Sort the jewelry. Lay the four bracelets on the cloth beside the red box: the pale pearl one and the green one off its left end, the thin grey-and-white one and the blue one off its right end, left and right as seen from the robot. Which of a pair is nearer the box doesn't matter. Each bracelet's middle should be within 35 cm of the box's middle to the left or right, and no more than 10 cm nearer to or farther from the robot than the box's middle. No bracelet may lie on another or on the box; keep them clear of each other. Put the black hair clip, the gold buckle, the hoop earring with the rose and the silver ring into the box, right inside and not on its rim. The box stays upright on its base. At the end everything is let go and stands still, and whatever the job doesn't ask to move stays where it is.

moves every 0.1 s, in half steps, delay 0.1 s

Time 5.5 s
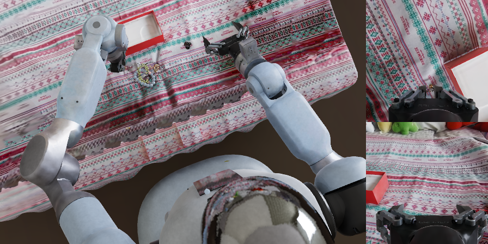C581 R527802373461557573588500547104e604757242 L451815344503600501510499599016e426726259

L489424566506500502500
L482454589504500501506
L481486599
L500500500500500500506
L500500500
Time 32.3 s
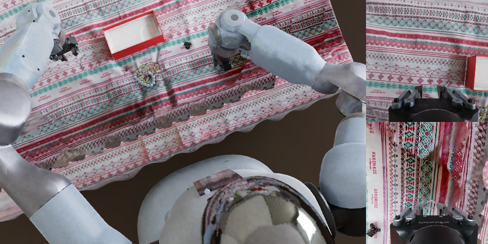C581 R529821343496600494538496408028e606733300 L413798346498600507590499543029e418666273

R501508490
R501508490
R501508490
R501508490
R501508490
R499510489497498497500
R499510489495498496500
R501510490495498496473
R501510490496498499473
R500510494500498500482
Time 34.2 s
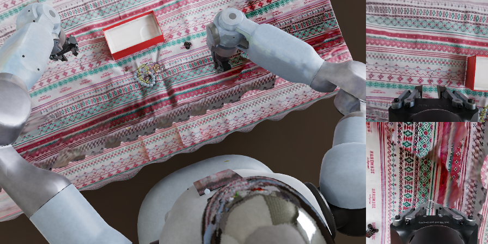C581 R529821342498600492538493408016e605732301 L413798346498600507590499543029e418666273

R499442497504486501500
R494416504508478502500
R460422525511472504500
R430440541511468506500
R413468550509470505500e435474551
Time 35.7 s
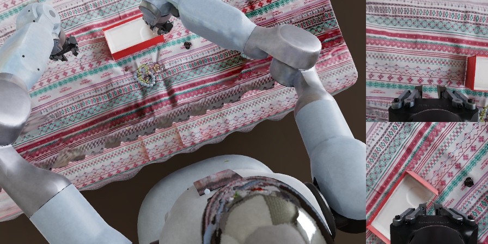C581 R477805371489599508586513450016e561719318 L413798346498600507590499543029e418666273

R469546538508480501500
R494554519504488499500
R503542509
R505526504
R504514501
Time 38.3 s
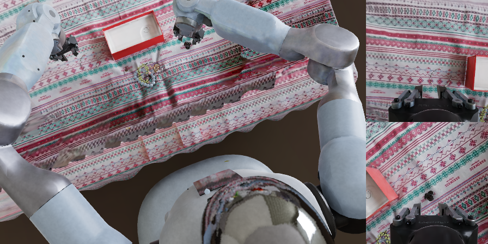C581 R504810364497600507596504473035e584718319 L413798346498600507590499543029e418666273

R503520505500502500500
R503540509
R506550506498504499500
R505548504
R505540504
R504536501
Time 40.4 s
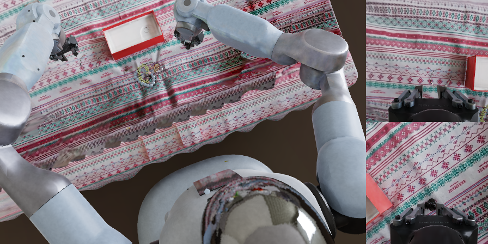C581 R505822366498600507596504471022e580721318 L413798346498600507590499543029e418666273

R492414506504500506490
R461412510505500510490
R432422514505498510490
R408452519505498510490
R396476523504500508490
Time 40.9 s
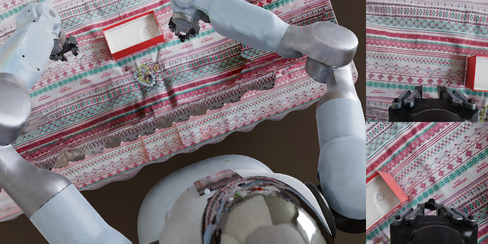C581 R497805367493599509595510471022e580717320 L413798346498600507590499543029e418666273

R399494526504502506490
R400494531504502506490
R405502528504502506490
R404504530504502506490
R435526525504500506490
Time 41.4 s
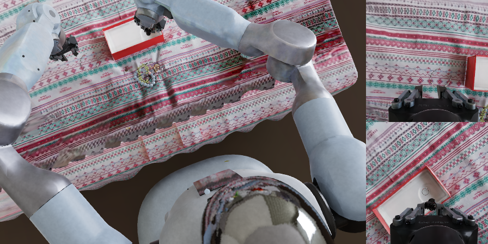C581 R470804372487598513595517472022e559716320 L413798346498600507590499543029e418666273

R464546522504502506490
R496552513
R500542500
R501522503
R502512501
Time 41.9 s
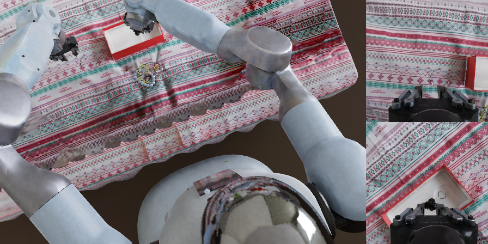C581 R463813375484598515594520471022e547716316 L413798346498600507590499543029e418666273

R499504502500500500514
R498502499500498500513
R498500499500498500511
hold
hold
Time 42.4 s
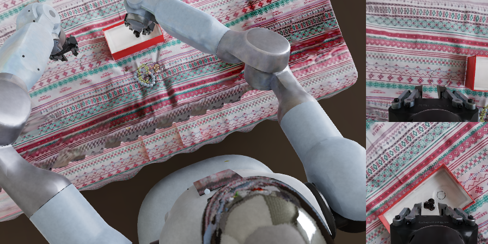C581 R463814375484598514594520472033e547717316 L413798346498600507590499543029e418666273

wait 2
R501476498
R504454493
R504452487502484501500
R503462478503468499500
R511478472503458497500
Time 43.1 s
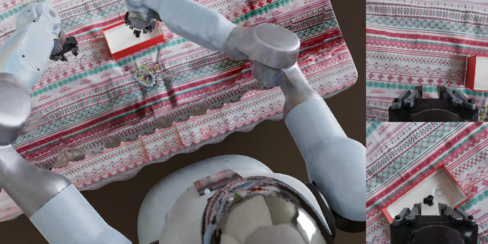C581 R465808373483598514596519479034e552716318 L413798346498600507590499543029e418666273

R514484471506454496500
R519490468506454496500
R516492463503454497500
R517496466504454495500
R517496466504454495500e528468517
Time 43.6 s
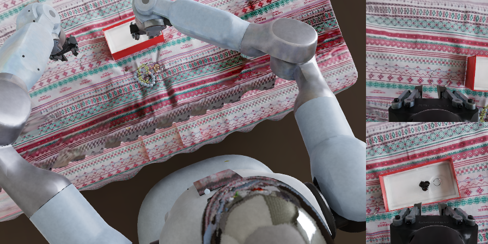C581 R469806365483598510597515520034e562713322 L413798346498600507590499543029e418666273

R516496463503454497500e527460521
R523496468506454496500
R524500466506454496500
R521502462504454495500e485374535
R526502473507452492500e464368528
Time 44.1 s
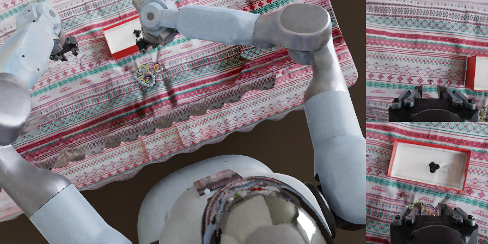C581 R473806355482598505581512557034e566701327 L413798346498600507590499543029e418666273

R528506479509452492500
R524512478507454492500
R523516476504456493500e456438499
R516516482504454493500
R519520485504454493500
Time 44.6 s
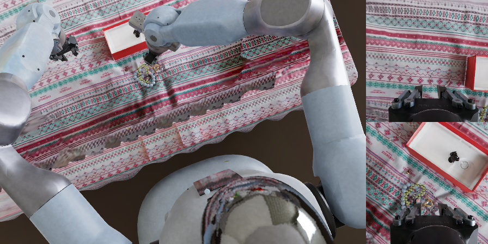C581 R477809349485599503550505586034e557679330 L413798346498600507590499543029e418666273

R513520487504460495500
R510520489503466497500
R504516493503474497500e467484491
R503512497503482499500e467482491
R501502504503492499500
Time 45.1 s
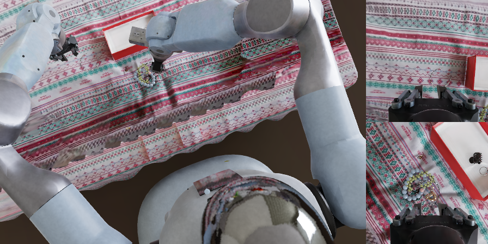C581 R480814345488599501523502597034e551676328 L413798346498600507590499543029e418666273

R504500506
hold
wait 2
R492512504
R487528506
R491538503
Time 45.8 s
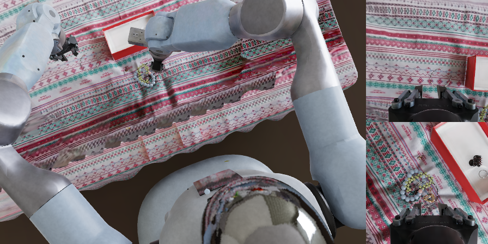C581 R479816346488599502519500598034e548676327 L413798346498600507590499543029e418666273

R495536503
R495530503
R496528499
R499520497
R501514498
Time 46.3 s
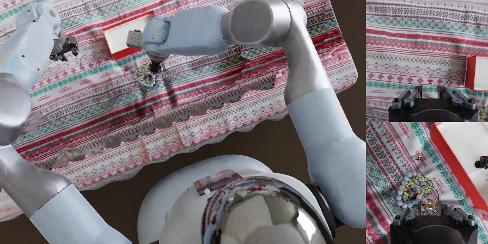C581 R477823347489599502520500598034e544682326 L413798346498600507590499543029e418666273

R501508498500500500467
R501504496500500500467
R501504496500500500476
R501504496498500499476
R501502496498500499476
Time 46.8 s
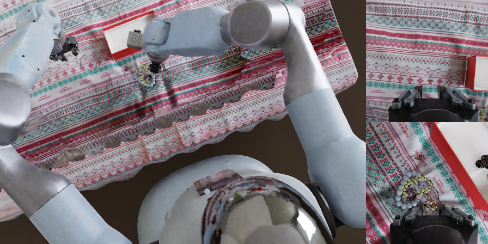C581 R477824347488599502520500598026e544683326 L413798346498600507590499543029e418666273

R501502496
R501502496
R501502496
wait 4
R501488498
R501474498
R497446501500500506490
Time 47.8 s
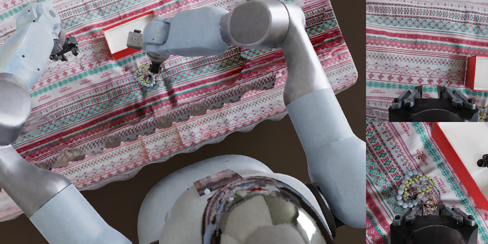C581 R478823346489599501519501598026e545682326 L413798346498600507590499543029e418666273

R493424510503500511490
R483412520504500514490
R472408522503500516490
R454432550503500516490
R442460569503500516490
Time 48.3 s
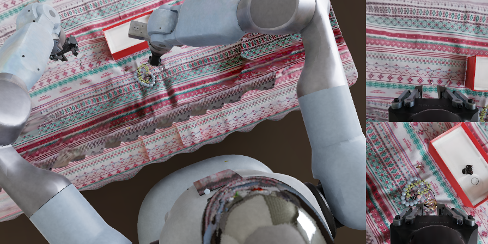C581 R476807349481598502519502598026e551671328 L413798346498600507590499543029e418666273

R433482585504502514490
R432490587504502514490
R433498590506502514490
R440504590506502514490
R456524564505502512490
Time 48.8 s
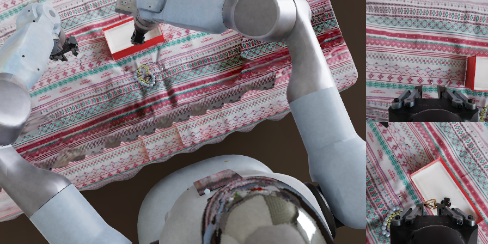C581 R460805366469595503518503598026e545678326 L413798346498600507590499543029e418666273

R474540542505502512490e491572489
R489542520502502507490e502560492
R493530510
R493510510
R493502508
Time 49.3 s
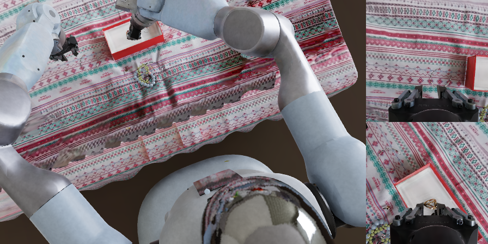C581 R456814372464593505519502598026e541691324 L413798346498600507590499543029e418666273

R496496507501500503514
R494494504501500503513
R494492504501500503512
R496492507
R495492509
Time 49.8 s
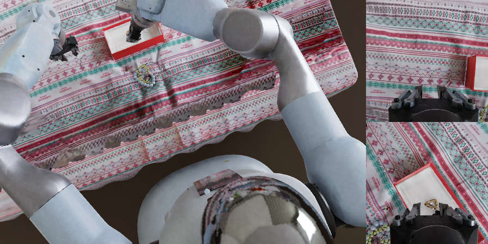C581 R456815372464593505519502598037e541692323 L413798346498600507590499543029e418666273

R495492509
R496492507
R497494503
R499496502
hold
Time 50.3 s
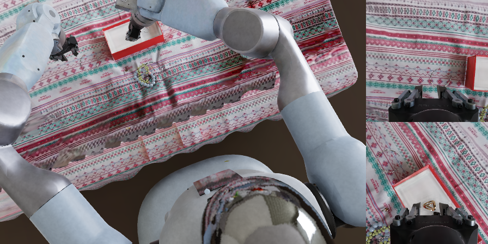C581 R455814373463593506519502598038e541691324 L413798346498600507590499543029e418666273

hold
R503478499
R506456494
R511454485496516499500
R517466474493532496500
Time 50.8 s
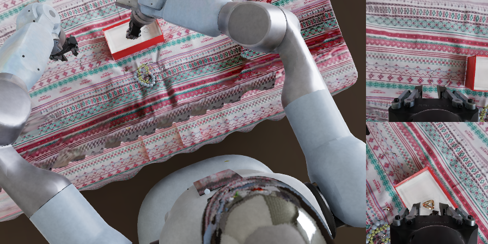C581 R456809374463593507522501598038e544687325 L413798346498600507590499543029e418666273

R521482461489538496496
R520488458489540496500
R527498456489542494494
R525500454489542496500
R531504451489542496495
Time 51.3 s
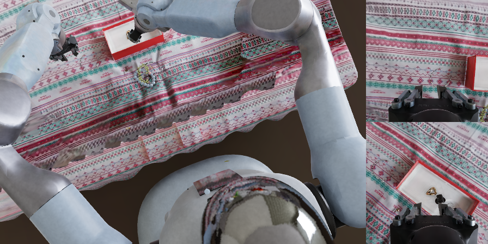C581 R463804367471595513557506582033e554684329 L413798346498600507590499543029e418666273

R529504455489542496500
R525504454489542496495
R529504457489544494500
R531506455489544494495
R529506455490542497500
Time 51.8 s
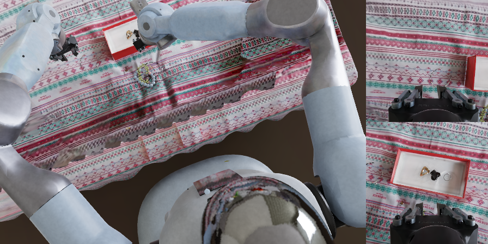C581 R471804358480597514585510551027e561687330 L413798346498600507590499543029e418666273

R531510457490542497495e535554495
R528514459489542496500e537570491
R522520459486544498500
R521520462489546496500
R520522471489544494495e512566481
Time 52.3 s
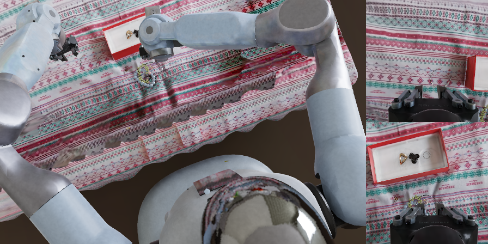C581 R478807349489599513599509512022e567697328 L413798346498600507590499543029e418666273

R518528470489544494495e514580475
R515532473488542498495
R514530482490536497500
R508522488494526498500e501550477
R506518489496518499500e504554476
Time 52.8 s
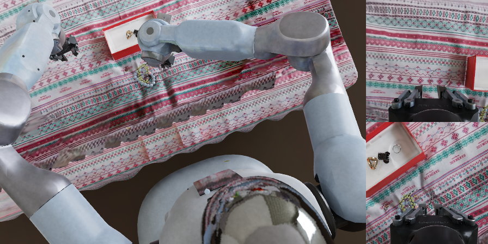C581 R482812345497600508597505477016e568709324 L413798346498600507590499543029e418666273

R502512488496510499500
R501506496
hold
hold
hold
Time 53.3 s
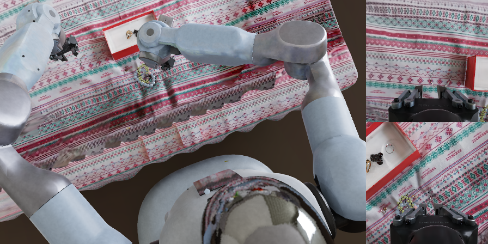C581 R482814343498600507596504471016e568715321 L413798346498600507590499543029e418666273

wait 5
R502518501499502502500
R502536501499504502500
R504544501498506499500
R504542501e493540477
R504534501e497538476
R502530494
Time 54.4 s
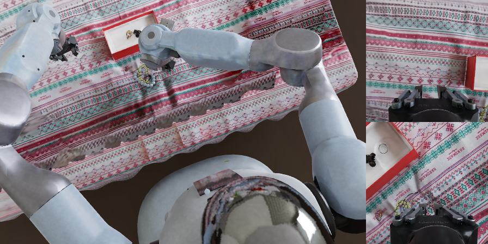C581 R483822344498600507595504468016e567720319 L413798346498600507590499543029e418666273

R498516499
R499510502
R502510501
R501510498
R503508499
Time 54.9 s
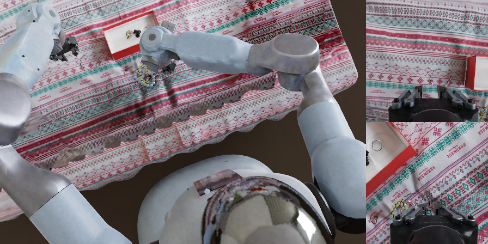C581 R483825344498600506595504468016e566723317 L413798346498600507590499543029e418666273

R503508499e502512492
R503508499e502512492
R505508497
R505508497
R505508497
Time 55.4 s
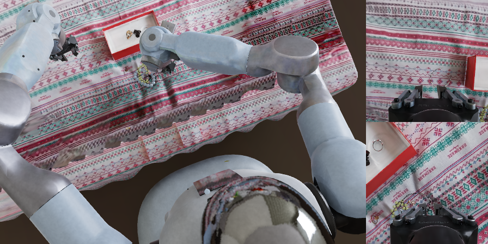C581 R482825344498600506595504468016e566724316 L413798346498600507590499543029e418666273

R505508497
R505508497
R505508497500502500484
R505510497500502500484
R503508497500500500491
R503504497
R503504497
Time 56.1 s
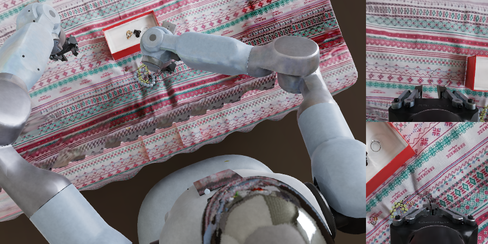C581 R483826344498600506594504467003e567724316 L413798346498600507590499543029e418666273

R503504497
R499498497
R497490497
R497480497
R496470501
R498460506
R496452505
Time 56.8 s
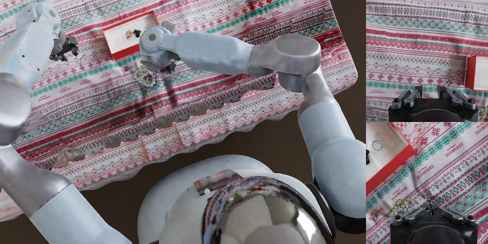C581 R483823343498600506594504467003e567723317 L413798346498600507590499543029e418666273

R494456504
R495464503
R497480501
R497488503
R497494503
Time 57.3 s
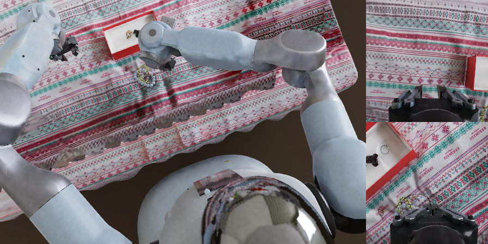C581 R483816343498600506594504467003e569721318 L413798346498600507590499543029e418666273

R499494504
R499494504
R497494503
R497496501
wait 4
R515496511 L513502500500490500500
R532494525 L525504500500480500500
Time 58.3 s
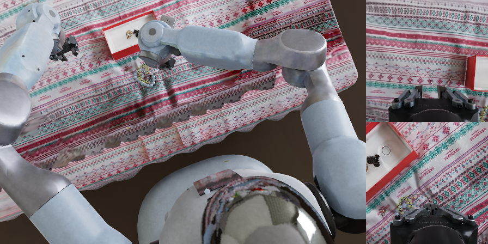C581 R483815344498600506594504468003e570720319 L412798346496600506590500544029e417668272

R557490546 L556512501500466494500e446608447
R569486554 L573514502499458491500e461626452
R573484568 L582516501500452487500
R572484571 L579514502502452488500
R558490586 L573512501501454492500
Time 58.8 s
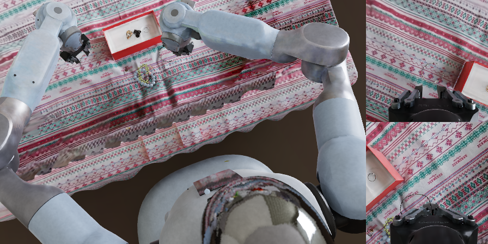C581 R498812356498600506595504468003e579717320 L423800346496600504569500572029e409690263

R547496595e501496503 L570514497500456494500
R516506600e461504502 L574514499498456493500
R495516595 L573516496498456493500e524562497
R487534567 L568520499498454493500e525562495
R501544549 L564526497499454491500
